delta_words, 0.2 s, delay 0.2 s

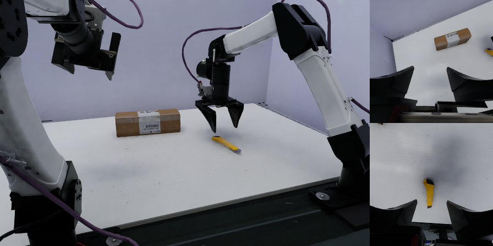R 130 297 800, -2 100 7, 89 -2 46, 81. L -244 96 676, -7 44 90, 99 16 0, 95. Camera 355, 0 34 94, 100 0 0

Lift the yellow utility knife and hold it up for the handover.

R left 4 down 10 near 4 tipnear 4 tipright 1 close 1 L right 0
